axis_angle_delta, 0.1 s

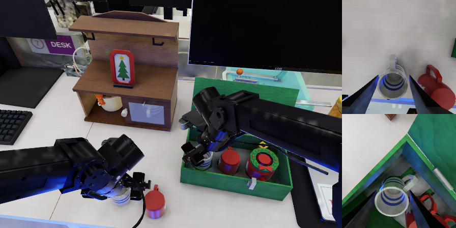R 365 -49 50, 20 18 -96, 67 -74 0, 64. L 237 157 42, 32 2 -95, 7 -100 0, 69. Camera -17 -6 607, 68 8 -72, 12 -99 0

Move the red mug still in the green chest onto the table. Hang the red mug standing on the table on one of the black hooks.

right position: 0.0 -0.1 1.2; rotation: -0.91 -0.34 -0.25 0.2; gripper: 6.3
left position: -0.5 0.0 1.2; rotation: 0.34 0.93 0.15 0.3; gripper: 7.0
